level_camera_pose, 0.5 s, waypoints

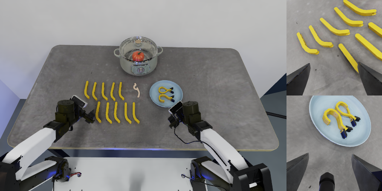R 185 766 438, -19 69 70, 77 -34 54, 64. L -277 760 455, 19 61 77, 82 32 -47, 69. Camera 852, 1 82 57, 100 -2 0
R546691360481569570577466554064 L431690364519561577582532453069

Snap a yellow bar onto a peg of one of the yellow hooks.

R539694373487590541480457588046 L440695379518585549497550414052
